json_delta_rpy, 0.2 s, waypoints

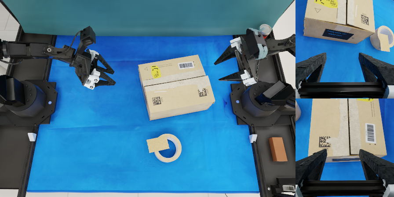R 53 -261 204, -8 78 -63, 98 16 8, 56. L 41 112 187, -8 -79 -60, -90 -20 39, 55. Camera -264 -12 788, 35 0 -94, 0 -100 0

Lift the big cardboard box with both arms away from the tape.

{"right": {"position": {"x": 11.2, "y": -19.4, "z": -18.5}, "rotation": {"roll": -4.0, "pitch": 2.4, "yaw": 1.7}}, "left": {"position": {"x": 12.0, "y": -18.9, "z": -15.5}, "rotation": {"roll": 2.0, "pitch": 5.5, "yaw": -0.3}}}
